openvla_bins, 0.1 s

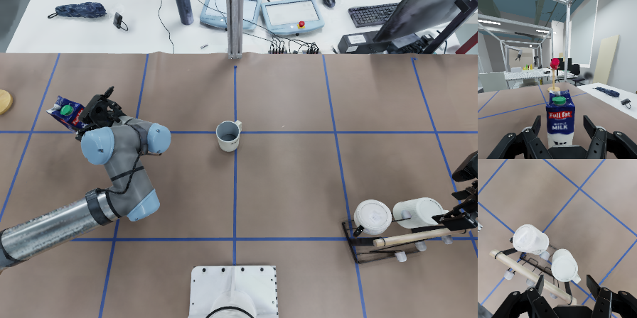R 527 126 574, 0 35 94, 76 -61 23, 87. L -485 -132 702, -89 -26 37, 38 -87 32, 88. Camera 795, 1 -35 -94

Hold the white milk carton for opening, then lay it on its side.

125 127 126 128 130 132 255 124 127 129 128 128 128 255
